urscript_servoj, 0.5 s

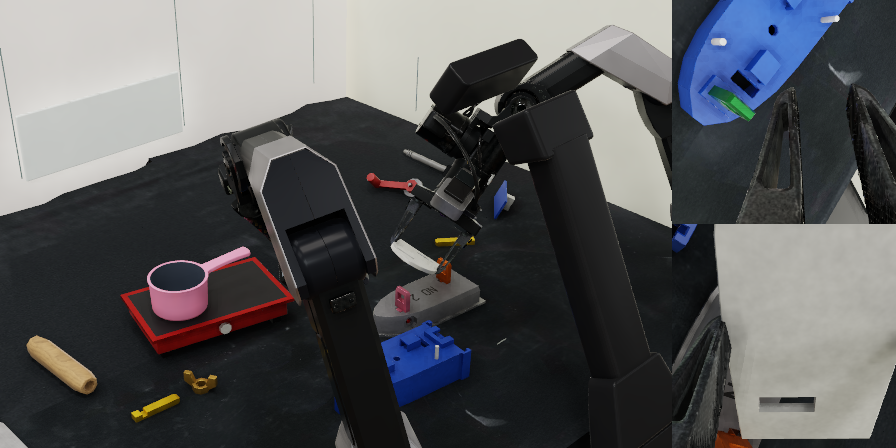R joints 47 94 -78 24 3 -80, 311 -33 123, 16 60 -78, 84 34 43, 72. L joints -23 79 -88 64 -27 19, 253 155 185, -12 -62 -77, -65 -54 53, 24. Camera -491 881 843, 64 -60 -49, -68 -73 0
servoj([0.8243, 1.6335, -1.3568, 0.4106, 0.0531, -1.3961]) # right
rq_move(60) # right
servoj([-0.3987, 1.3862, -1.5374, 1.1220, -0.4638, 0.3262]) # left
rq_move(190) # left

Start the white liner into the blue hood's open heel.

servoj([0.8452, 1.6382, -1.3236, 0.3578, 0.0453, -1.3864]) # right
rq_move(102) # right
servoj([-0.4089, 1.3259, -1.4634, 0.9569, -0.5506, -0.0733]) # left
rq_move(191) # left
